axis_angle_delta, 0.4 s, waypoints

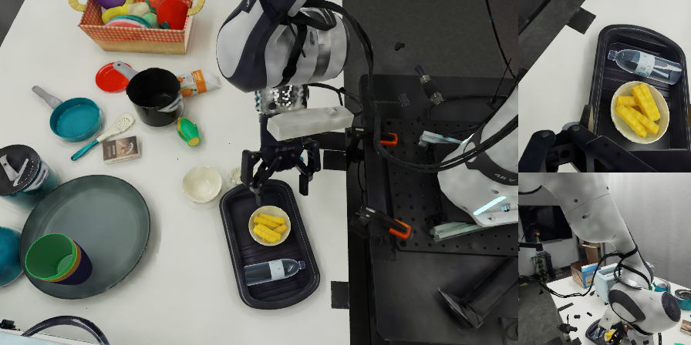R 370 79 99, -8 68 -73, 87 41 28, 88. Camera 394 343 741, 3 -44 -90, -100 -7 0

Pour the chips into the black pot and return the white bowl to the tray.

position: 0.8 -0.5 -1.4; rotation: 0.62 0.27 -0.73 4.0
